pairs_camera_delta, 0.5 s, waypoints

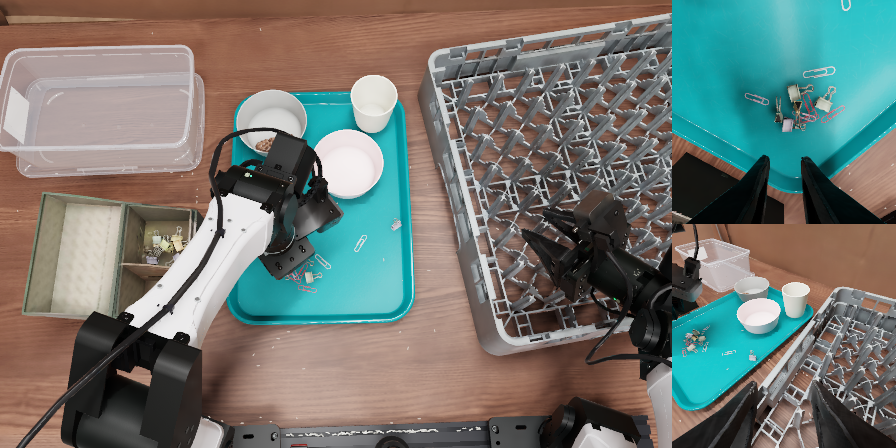R 266 3 733, -62 -52 59, 74 -64 21, 39. L -82 40 839, 1 28 96, 61 76 -23, 24. Camera 906, -1 -30 -95

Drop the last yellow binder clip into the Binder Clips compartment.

R: grip=+1 | L: position x=+15 y=+20 z=+40 rotation rx=-2.3 ry=-0.6 rz=+1.8 grip=-1
